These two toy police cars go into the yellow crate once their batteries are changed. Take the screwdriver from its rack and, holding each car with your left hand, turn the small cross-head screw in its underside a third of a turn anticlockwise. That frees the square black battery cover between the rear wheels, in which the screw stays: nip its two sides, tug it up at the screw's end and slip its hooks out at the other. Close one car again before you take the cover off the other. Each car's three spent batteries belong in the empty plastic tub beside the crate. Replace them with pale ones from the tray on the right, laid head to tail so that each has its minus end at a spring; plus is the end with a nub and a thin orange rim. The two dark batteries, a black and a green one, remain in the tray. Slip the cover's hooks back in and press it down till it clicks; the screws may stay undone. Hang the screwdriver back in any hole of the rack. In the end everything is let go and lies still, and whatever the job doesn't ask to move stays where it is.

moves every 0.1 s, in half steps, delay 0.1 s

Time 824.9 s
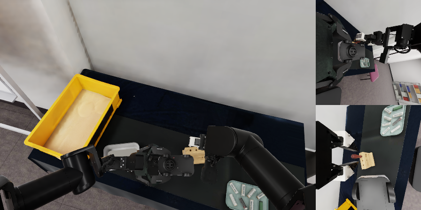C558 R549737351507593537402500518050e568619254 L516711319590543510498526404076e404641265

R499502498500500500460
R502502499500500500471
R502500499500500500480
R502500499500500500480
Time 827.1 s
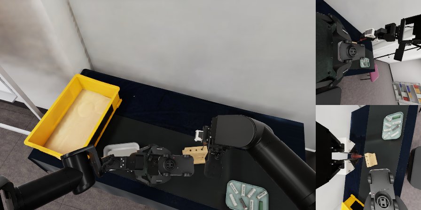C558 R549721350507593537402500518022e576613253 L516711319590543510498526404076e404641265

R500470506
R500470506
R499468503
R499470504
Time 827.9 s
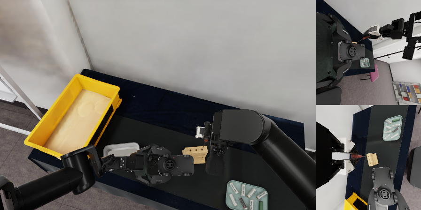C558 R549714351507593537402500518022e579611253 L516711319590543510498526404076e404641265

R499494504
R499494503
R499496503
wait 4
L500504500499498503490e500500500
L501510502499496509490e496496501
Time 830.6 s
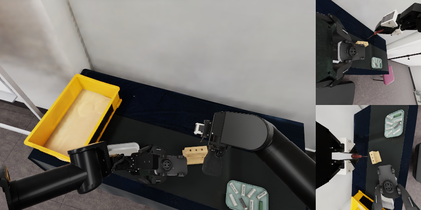C558 R547708353506589545403494524022e584612249 L511719321572568517499525403076e400637267

R475460466512518515490e550510455
R474456452510522517490e552508450
R476454439507524521490e553504445
R477460419503524520490e552502443
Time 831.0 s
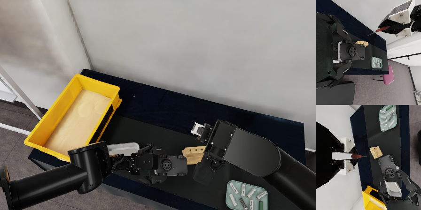C558 R542698348503585552409481537022e593613241 L511719321572568517499525403076e401637267

R484466408500524519490e548502443
R483470404496520518490e542500445
R485478404493518517490e535498449
R489480417495516515490e529498458
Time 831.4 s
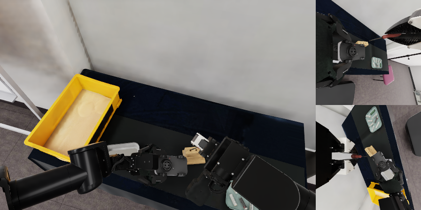C558 R539691331501586551420470552022e602613231 L511719321572568517499525403076e401637267

R491488433495512510490e522498467
R496498453496508506490e513498478
R498502475e507500489
R500504489
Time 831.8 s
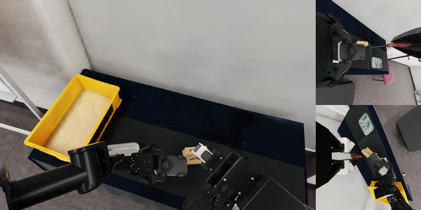C558 R538688321499587550426466558022e605612226 L511719321572568517499525403076e401637267

R500504494
R500504494
R500504494
R501502496
R501502497
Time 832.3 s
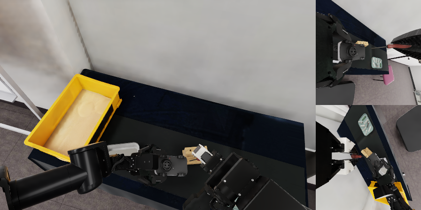C558 R537688320499587549426466558022e605612226 L511719321572568517499525403076e401637267

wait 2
R494504494499502503490e500502500
R476514485497510510490e492512503
R457524475496518514490e484524508
R442530463495520517490e476532511
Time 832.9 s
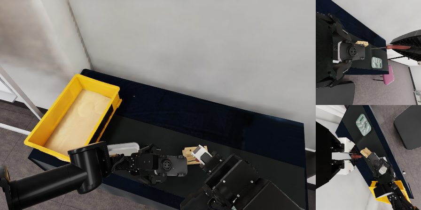C558 R536689319499587549431464563022e605614226 L511719321572568517499525403076e401637267

R441528459493518517490e477532508
R457520469494512513490e485522505
R478508485498504505490e492510503
R492502496
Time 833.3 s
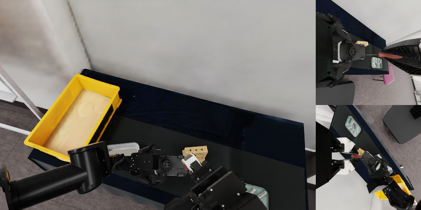C558 R527694313496589546443460572022e601619227 L511719321572568517499525403076e401637267

hold
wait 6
R497500503
R494500506503502501490
R492500507
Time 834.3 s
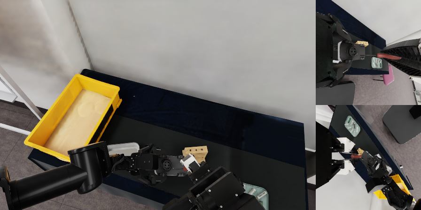C558 R526694313495589546443460571022e600619228 L511719321572568517499525403076e401637267

R492504503
R496506501
R499508503
R499506503
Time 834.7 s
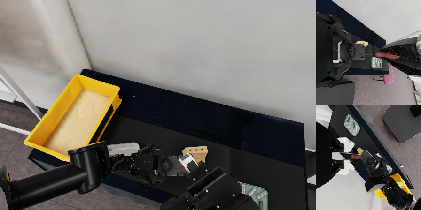C558 R525694314495588547443459571022e599620229 L511719321572568517499525403076e401637267

hold
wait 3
R501502502
R501504504
R501506502
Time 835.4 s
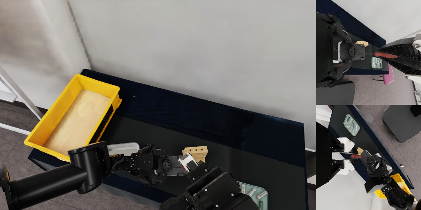C558 R525695314495588547443459572022e599620229 L511719321572568517499525403076e401637267

R498508501
R496510501
R496510501
R498506501
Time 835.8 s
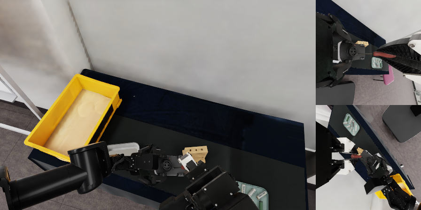C558 R525696315495588547444459572022e599621229 L511719321572568517499525403076e401637267

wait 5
R501500497
R501496496
R501496496
R501498496
R499500498
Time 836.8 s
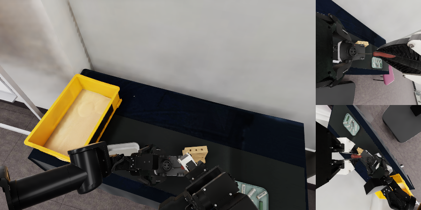C558 R525696315495588547443459572022e599621229 L511719321572568517499525403076e401637267

hold
R497502499
R497504499
R497504499
R497504499
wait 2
R501496496
R502492493
R502492495
R501494497
R497498499 L497502503
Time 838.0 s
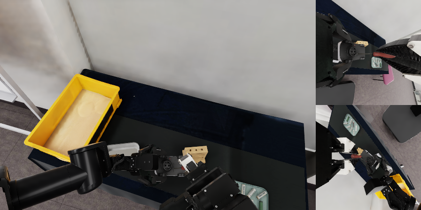C558 R525696314496588547444459572022e599621229 L511719320572568516499525403076e400637267

R496500499 L496502501
R494504502 L496502501
R494506502 L496502501
R496506499
R497504499
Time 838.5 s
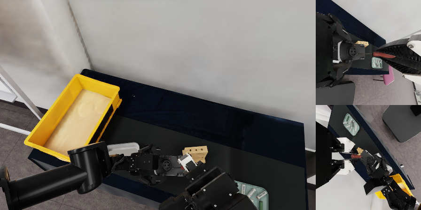C558 R525697315495588547444459572022e599621229 L510719321572568517499525403076e400637267

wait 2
R497502499502494499490
R498500501505488496490
R498500501507486495490
R500498500505484496490 L504498499
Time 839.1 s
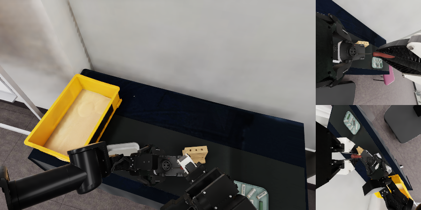C558 R524697315494587549439458568022e600620228 L510720321571568517499525403076e400637267

R500498500505484496490 L504498499
R500498500505484496490 L504498499
R498498501507484495490
R498498501506484494490
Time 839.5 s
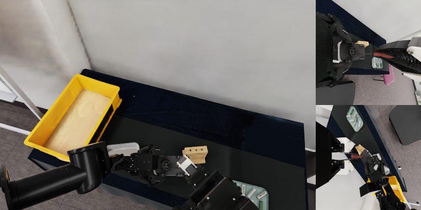C558 R524697315491585552431457559022e602618226 L510720321571568517499525403076e400637267

R498498501504484494490
R499498503505484496490
R498498501505486496490
R498498501507486495490
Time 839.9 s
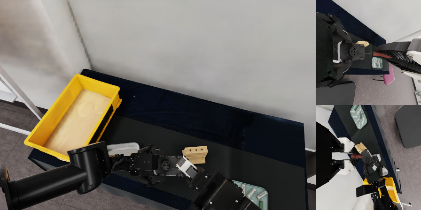C558 R523697316488584554424458549022e604616225 L510720321571568517499525403076e400637267

R498498501507484495490
R498498501505484496490
R498498501505484496490
R498498501505484496490
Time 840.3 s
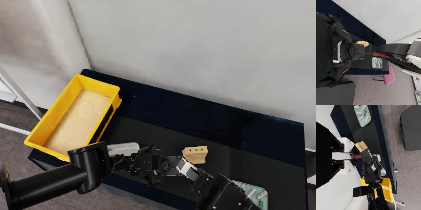C558 R523696316485582556418458539022e606614223 L510720321572568517499525403076e400637267

R498498501505484496490
R496498501507484495490
R496498499507484495490
R497498499505484496490
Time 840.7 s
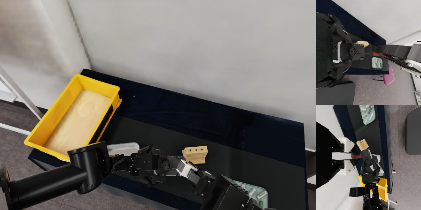C558 R523696316481580557413459528022e608611222 L510720320572568517499525403076e400637267

R498498501505484496490
R496498501507484495490
R496498499507484495490
R497498499505484496490
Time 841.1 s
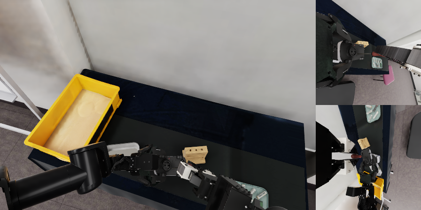C558 R522696316477578558409461516022e609609221 L510720320572568517499525403076e400637267

R497498499505484496490
R496498499505484496490
R497498499503490497490
hold
